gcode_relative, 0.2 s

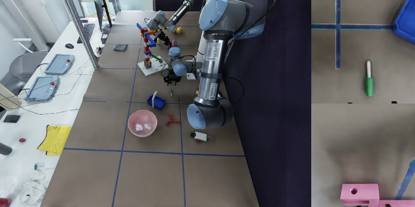R 269 -356 31, -70 8 -71, -8 -100 -4, 37. L 275 262 85, 0 0 -100, 100 4 0, 57. Camera 360 1117 1016, 3 -58 -82, -100 -4 -2

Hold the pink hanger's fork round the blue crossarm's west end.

T1 G91 G1 X-1.5 Y0.2 Z-1.5 A0.0 B0.0 C0.0 S37.4
T2 G91 G1 X0.0 Y0.0 Z0.0 A0.0 B0.0 C0.0 S57.3
